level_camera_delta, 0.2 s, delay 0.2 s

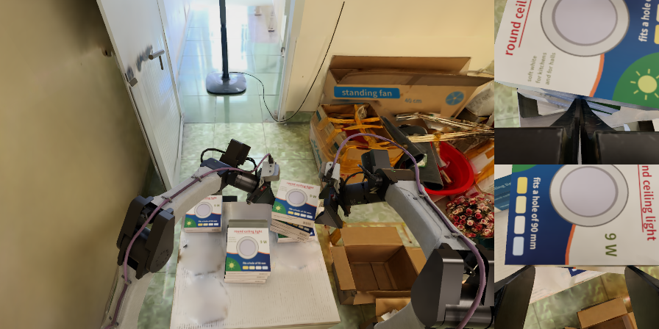R 224 657 410, -77 59 23, 31 4 95, 86. L 94 689 452, 90 41 -15, -15 -4 -99, 0. Camera 835, 1 75 66, 100 -2 0

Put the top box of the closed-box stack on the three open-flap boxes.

R453475480510485506501 L478457461509491499500
